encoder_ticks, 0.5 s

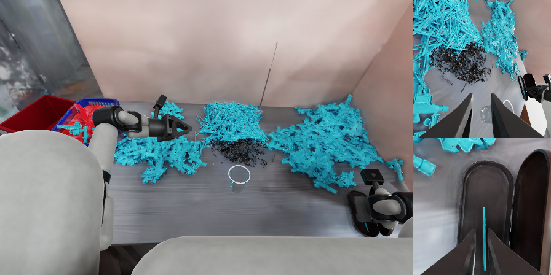R joints 37 36 33 -135 30 73 3, 340 -423 38, 38 -27 -89, -15 -96 22, 12. L joints -7 21 6 -99 37 71 -47, 562 126 164, 34 -86 -39, -38 -50 78, 18. Torso joints 599. Base. Camera 64 59 642, 69 0 -72, 1 -100 0
2471,2458,2425,511,2386,2884,2078,12,1963,2289,2120,921,2469,2860,1510,18,599,0,0,2048

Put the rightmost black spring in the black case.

2436,2513,2391,427,2443,2913,2006,21,1963,2289,2120,921,2469,2860,1510,20,599,0,0,2047
